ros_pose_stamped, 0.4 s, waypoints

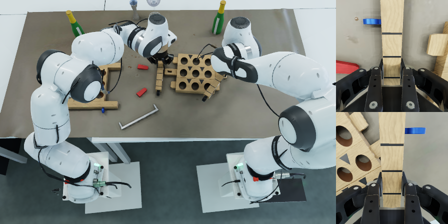R 417 -271 108, 2 -1 -100, -58 -81 0, 31. L 525 34 15, 0 0 -100, -7 -100 0, 31. Camera -228 -16 1160, 39 1 -92, -1 -100 -2
right_pose: {position: {x: 0.4174, y: -0.2707, z: 0.1077}, orientation: {x: 0.952, y: -0.307, z: 0.009, w: 0.001}}
right_gripper: {position: 0.0313}
left_pose: {position: {x: 0.5251, y: 0.0338, z: 0.0149}, orientation: {x: -0.999, y: 0.037, z: 0.000, w: 0.001}}
left_gripper: {position: 0.0314}

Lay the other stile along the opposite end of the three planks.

right_pose: {position: {x: 0.4942, y: -0.3338, z: 0.0539}, orientation: {x: 0.999, y: -0.049, z: 0.000, w: 0.001}}
right_gripper: {position: 0.0001}
left_pose: {position: {x: 0.5249, y: 0.0334, z: 0.0149}, orientation: {x: -0.999, y: 0.035, z: 0.000, w: 0.001}}
left_gripper: {position: 0.0003}
